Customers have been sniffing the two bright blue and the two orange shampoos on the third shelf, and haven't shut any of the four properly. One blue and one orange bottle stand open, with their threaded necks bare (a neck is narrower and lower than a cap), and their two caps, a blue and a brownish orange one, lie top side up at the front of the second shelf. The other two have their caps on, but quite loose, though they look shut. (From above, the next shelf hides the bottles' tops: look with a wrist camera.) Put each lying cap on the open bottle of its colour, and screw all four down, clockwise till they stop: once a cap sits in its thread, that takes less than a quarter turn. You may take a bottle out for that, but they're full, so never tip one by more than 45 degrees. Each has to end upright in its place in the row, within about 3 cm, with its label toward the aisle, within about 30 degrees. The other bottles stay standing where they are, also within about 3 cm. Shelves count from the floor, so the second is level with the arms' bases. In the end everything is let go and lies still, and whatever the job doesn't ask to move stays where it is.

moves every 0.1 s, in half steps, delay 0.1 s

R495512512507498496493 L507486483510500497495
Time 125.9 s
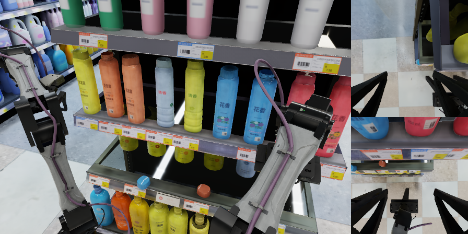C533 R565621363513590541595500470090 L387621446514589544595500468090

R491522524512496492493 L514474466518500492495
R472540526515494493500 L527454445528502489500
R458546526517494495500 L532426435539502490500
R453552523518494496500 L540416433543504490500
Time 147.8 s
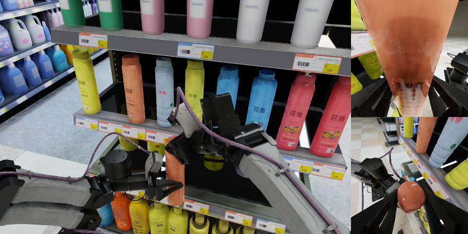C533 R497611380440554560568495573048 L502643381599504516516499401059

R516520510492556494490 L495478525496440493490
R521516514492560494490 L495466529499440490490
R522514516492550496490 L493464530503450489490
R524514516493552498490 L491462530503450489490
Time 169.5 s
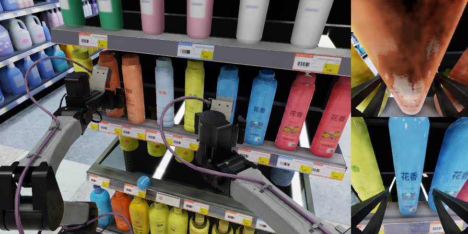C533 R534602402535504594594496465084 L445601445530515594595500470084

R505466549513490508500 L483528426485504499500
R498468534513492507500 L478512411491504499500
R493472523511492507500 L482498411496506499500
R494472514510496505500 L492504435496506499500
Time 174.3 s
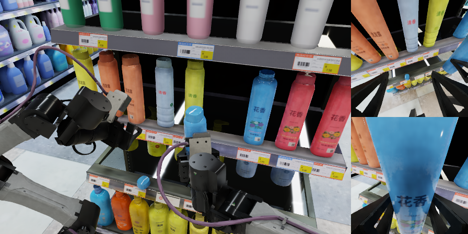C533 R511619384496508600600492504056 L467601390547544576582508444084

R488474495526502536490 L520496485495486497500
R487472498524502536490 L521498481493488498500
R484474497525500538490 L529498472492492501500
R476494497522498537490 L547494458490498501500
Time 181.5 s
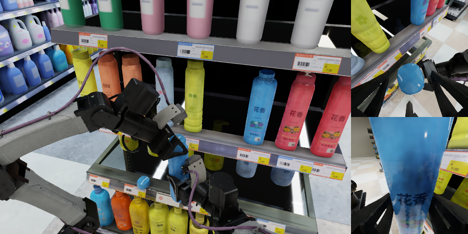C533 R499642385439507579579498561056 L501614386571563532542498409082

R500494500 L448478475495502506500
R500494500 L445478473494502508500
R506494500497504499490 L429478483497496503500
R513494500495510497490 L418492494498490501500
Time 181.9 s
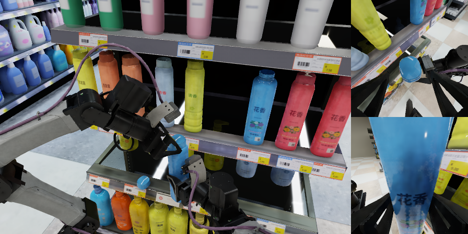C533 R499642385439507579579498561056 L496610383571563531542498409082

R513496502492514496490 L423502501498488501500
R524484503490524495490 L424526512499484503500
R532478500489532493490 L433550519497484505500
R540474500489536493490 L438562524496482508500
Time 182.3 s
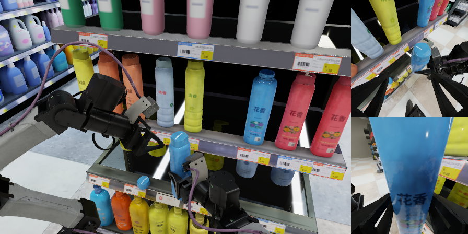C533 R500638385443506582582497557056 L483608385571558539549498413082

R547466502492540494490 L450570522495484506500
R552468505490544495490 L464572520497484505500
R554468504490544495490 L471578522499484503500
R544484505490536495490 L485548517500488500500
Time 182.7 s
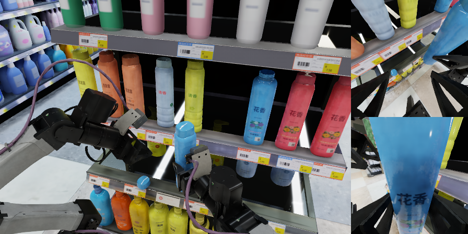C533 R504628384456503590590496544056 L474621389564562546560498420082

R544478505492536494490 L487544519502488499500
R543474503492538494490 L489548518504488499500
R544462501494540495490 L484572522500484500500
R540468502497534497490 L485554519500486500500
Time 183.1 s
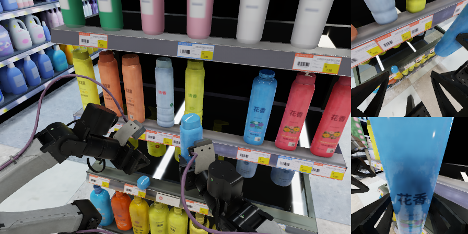C533 R509621383469504595595496531056 L472631391560563548564498423082

R544466501497536497490 L486548521502484499500
R546468500494538495490 L486550523504484499500
R547458496494540495490 L481570525502480499500
R539472498494532495490 L484552522500484500500
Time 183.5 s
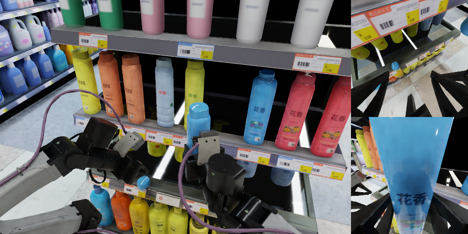C533 R513612382483500599599497517056 L469642392556565551568499427082

R544470499496536495490 L487548525501484497500
R546470498494540495490 L493548530505484494500
R541464497494540494490 L491564530505486494500
R544462505497540497490 L492564540506484494500
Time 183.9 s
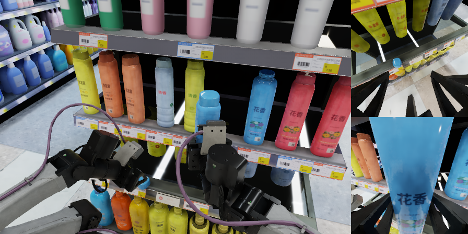C533 R518602382498497600600501502056 L467654395552566555573499432082

R549468514497542497490 L494554554512482490500
R546474519497542497490 L499548561515484489500
R541484537497536497490 L503544568518488490500
R537490549497532497490 L505540574518490490500
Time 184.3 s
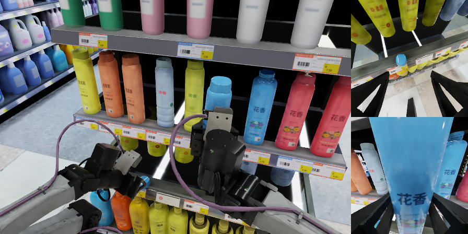C533 R524594384517495598598505483056 L464667402546565561580500440082

R530498549494526495490 L509526568518492490500
R519504561494512494490 L504528553510494493500
R515510573493502492490 L502532539505496496500
R509512562494496494490 L500524527
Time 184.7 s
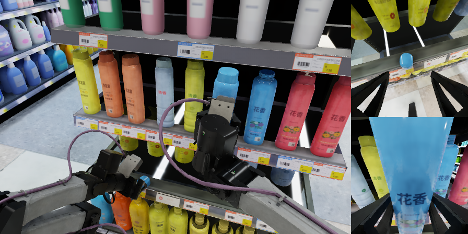C533 R530593392533496594594504467056 L463678409542565564583500445082

R504510564494492495490 L503510516
R495508564497488497490 L506490513507500496500
R499506563497488497490 L506482513507500496500
R500518552495490497490 L504488507
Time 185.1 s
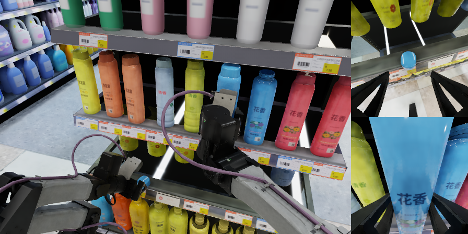C533 R535594402536496593593501464056 L462681411541566563584501446082

R494524540495490497490 L504492505
R493524530496492499490 L502492506
R493524525496494499490 L502492506
R497528522494494500490 L501494504
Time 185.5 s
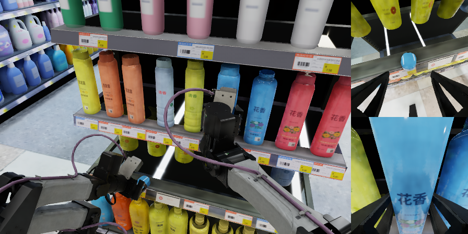C533 R535596408534497594594500466056 L462681411541565564584501446082

R498532520493496498490 L503494503
R498536520493496498490 L503494503
R497534516493496498490 L501494504
R497538518491498499490 L501494504
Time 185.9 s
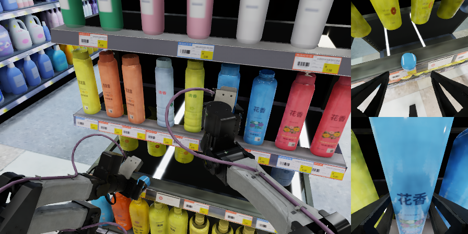C533 R536596410533496594594500467056 L462681411541565564584501446082

R499540517491500499490 L501498502
R499540515491500497490
R500538513491498499490
R501534508491498499490
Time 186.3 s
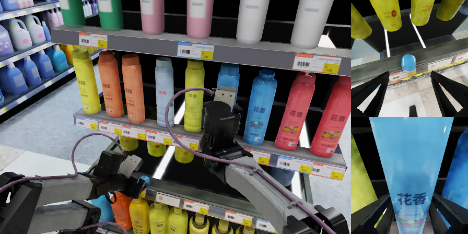C533 R536597411533496594594500467056 L463680412541564565584501445082

R498532507491498499490
R495534506491498499490
R495534506491498499490
R495532506491498499490
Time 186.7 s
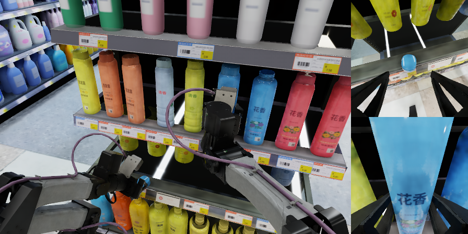C533 R536598411534497594594500466056 L463680412541564565584501446082

R497524505493498498490
R499512503
R500508500
R500508500
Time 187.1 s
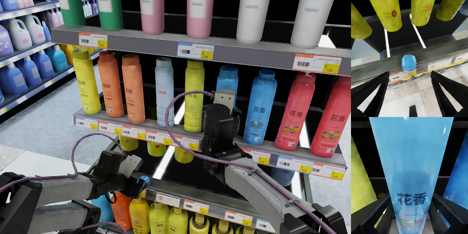C533 R536600412533498595595499467056 L463680412542564565584501446082

R500508500496500499529
R500508500496500499529
R500508500496500499526
R501520502491502497500
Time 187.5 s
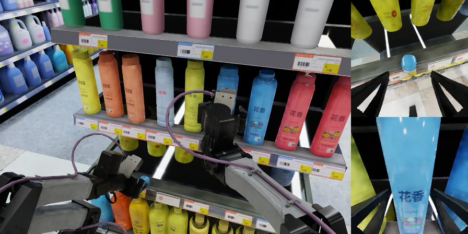C533 R536598412532496595595502468083 L463680412542564565584501446082

R501524504488502495500
R501524504488502495500
R501524504488502495500
R501520504491500497500
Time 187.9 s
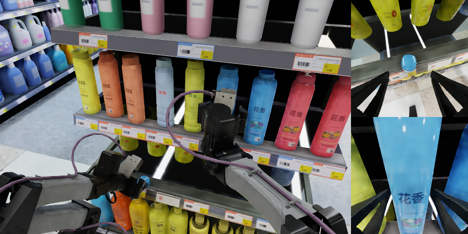C533 R536599412532497595595501468084 L463680412542564565584501446082

R501514502493500498500
R494520475492502494500
R487528447487504493500
R490524449490504495500
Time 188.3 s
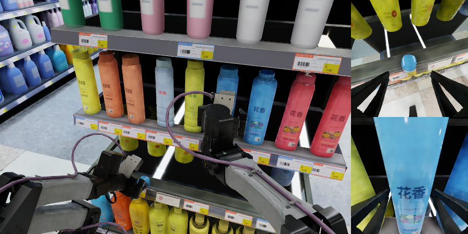C533 R535601411532500595595498468084 L463680412542564565584501446082

R492518435492504494500
R492516429494506494500
R483516415494504494500
R495514437494504495500
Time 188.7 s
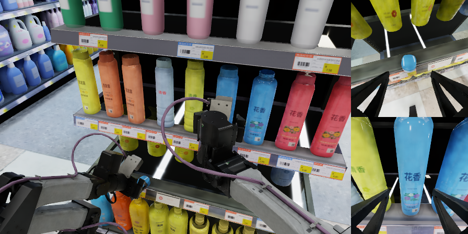C533 R531600401530501595595497470084 L463680412542564565584501446082

R535508451494506495500
R563508461492506496500
R573502458493500498500
R564498465497494499500
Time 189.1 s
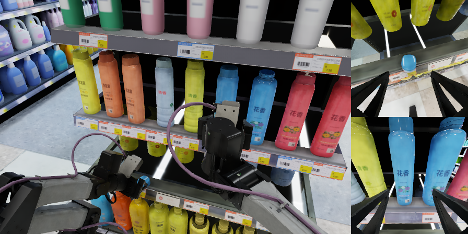C533 R537598392533501594594498467084 L463680412542564565584501446082

R548502479497490499500
R531506492496488499500
R516508499496484499500
R510500497498484501500
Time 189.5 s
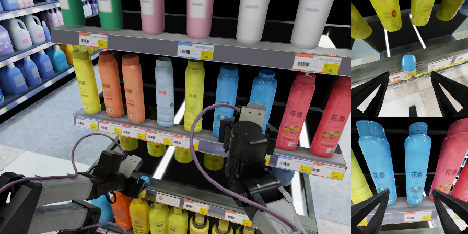C533 R549597387536501593593498464084 L463680412542564565584501446082

R501494496503486501500
R497490497504488501500
R499490496504490501500
R507490496504494501500
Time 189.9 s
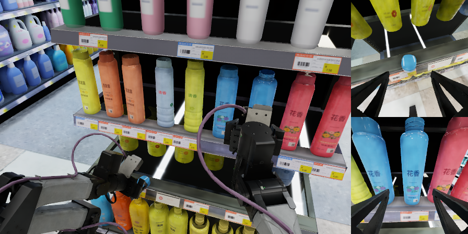C533 R551598386533502594594498467084 L463680412542564565584501446082

R509488495504496501500
R507486496507496502500
R505486494507496502500
R499486496506496500500
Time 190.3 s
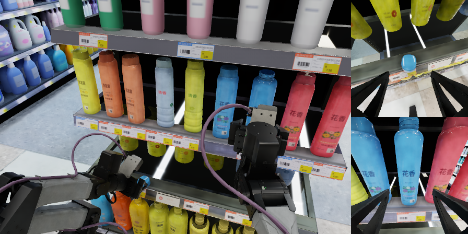C533 R554598386534503594594498466084 L463680412542564565584501446082

R494486495506496500500
R492488496506496500500
R495488497506496500500
R497488497506496500500
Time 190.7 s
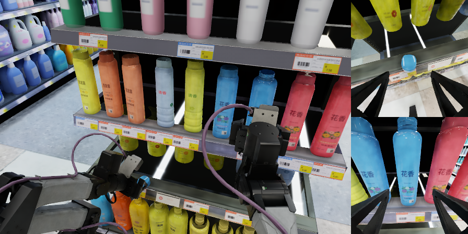C533 R554598386534502594594498466084 L463680412542564565584501446082

R495490497
R497490499
R498492501
R500494500
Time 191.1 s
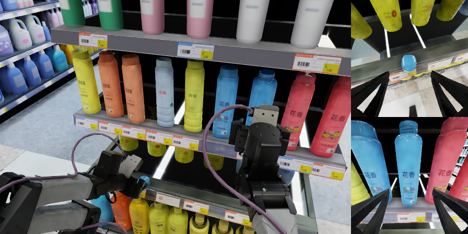C533 R554597385532501595595499468084 L463680412542564565584501446082

hold
hold
hold
hold
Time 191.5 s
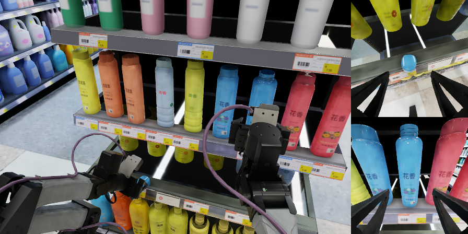C533 R554596385531500595595499469084 L463680412542564565584501446082

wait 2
R503500516503500501500 L514488525509500495500
R505496534505500503500 L526476550518498490500
R506498540 L531470557520498490500
R509498554504500501500 L531484557516498491500
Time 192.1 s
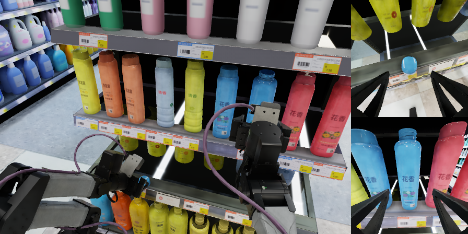C533 R555595387532498595595500468084 L464682414541564565584500446082

R512492557 L531492559516498491500
R508488544506498500500 L529490552514498491500
R507496542 L524490543513498494500
R505492534504496501500 L522480537517498493500
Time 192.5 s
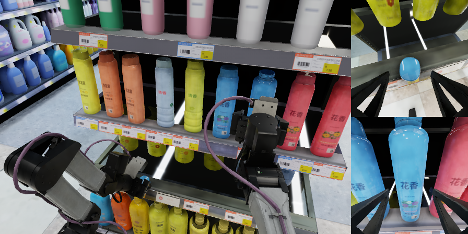C533 R557597396533499594594500467084 L466688418541566563584499446082

R507496536 L519488532513500494500
R506498532 L514498523508498498500
R503496522 L511490522508498498500
R501498516500500500500 L510492518506498498500
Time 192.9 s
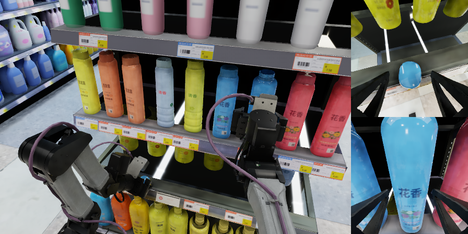C533 R558598401532499595595501468084 L467689420542564565584499446082

R502500512 L509498514
R504502511498500501500 L507504510500500500500
R504506513 L507506508
R504508513496500499500 L507506508500500500500
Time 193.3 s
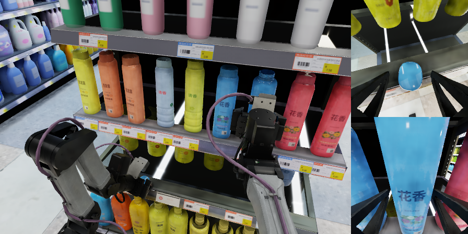C533 R559599403532500595595500468084 L467690420541564564584499446082

R502508514 L505508509
R501504510 L505502509
R500500506 L505498509
R501498504 L504498507
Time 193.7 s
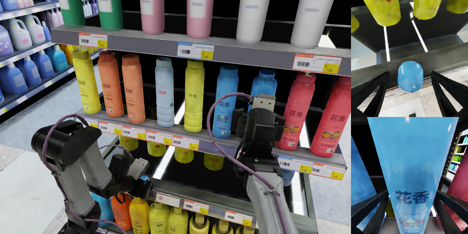C533 R559600404532502595595500468084 L467692421541565564584499446082

L504498505
L504498505
L504498505
L502498506
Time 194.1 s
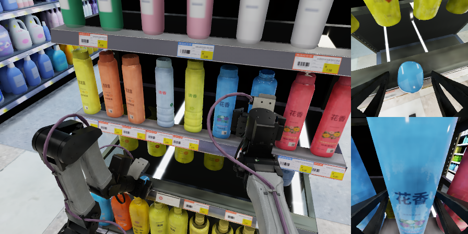C533 R559600405532501595595500468084 L467692421541565564584499446082

L504498505
L503496503
L503498503
hold
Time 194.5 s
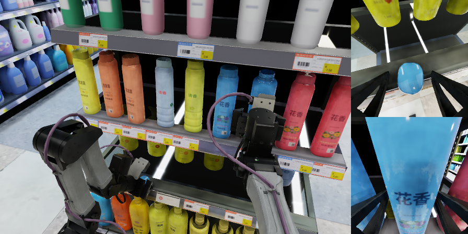C533 R559601405532502595595500468084 L467692421542564564584499446082

hold
hold
hold
hold
R500500500498500501460 L499500498499500503460
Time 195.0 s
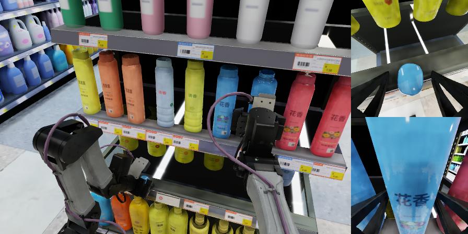C533 R559600405532501595595500468084 L468691421542564565584499446082

R500500500498500501460 L499500498498500501460
R500502500498500501460 L499500498498500501460
R497502499498500501460 L497500499498498501460
R497502499498500501460 L498498501500498500460
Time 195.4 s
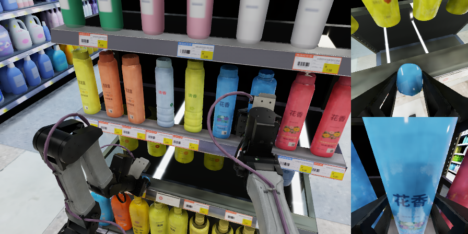C533 R559600405532502595595500468060 L468692421541565564584499446044

R497502499498500501460 L498498501500500500460
L500498500500500500460
hold
hold
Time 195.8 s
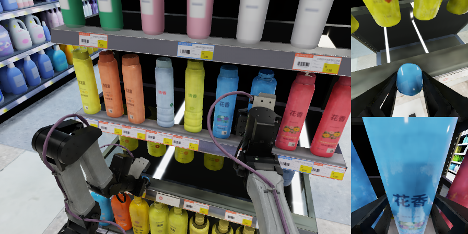C533 R559600405532502595595500468060 L468692421541565564585499447044

R496498499496498501490 L493494477490500507490
R491494499494496500490 L483488453479500513490
R485510478490494501490 L485478427480500515490
R478522459490494501490 L484488409476502518490
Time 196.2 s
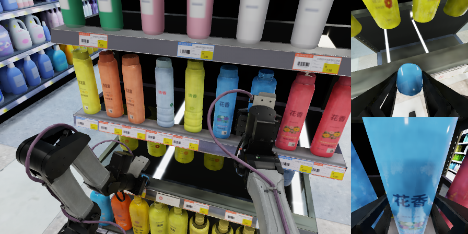C533 R559600405532504595595499468060 L468687419541565564584500446044

R477526453490494501490 L480516410473500519490
R470528440492490501490 L473524414471498522490
R469528434492488501490 L474520418476496522490
R463528424494486502490 L481502420483498520490
